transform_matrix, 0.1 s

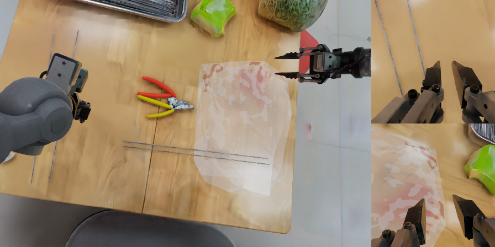R 533 -145 104, 11 67 -73, 87 29 40, 36. L 341 315 59, 37 -7 -93, -17 -99 0, 15. Camera 103 228 848, 29 -20 -94, 14 -96 25
right matrix: -0.485 0.867 0.114 0.533 0.681 0.292 0.671 -0.145 0.549 0.403 -0.732 0.104; gripper: 0.036
left matrix: 0.912 -0.170 0.374 0.341 -0.155 -0.985 -0.068 0.315 0.380 0.004 -0.925 0.059; gripper: 0.015

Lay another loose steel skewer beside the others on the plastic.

right gripper: 0.035
left matrix: 0.935 0.016 0.355 0.346 0.014 -1.000 0.006 0.370 0.355 -0.001 -0.935 0.047; gripper: 0.016
